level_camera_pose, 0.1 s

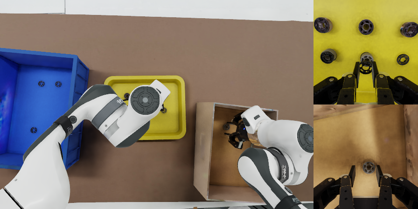R 332 826 -35, -19 98 3, 26 3 96, 43. L -13 808 41, -1 100 -2, 100 2 6, 23. Camera 862, 4 100 8, 100 -4 0
R583706241481598503526503596043 L497702260499600498600502506023

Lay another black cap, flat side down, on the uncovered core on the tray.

R583708242481598505527501596043 L497705260500600500600500506000
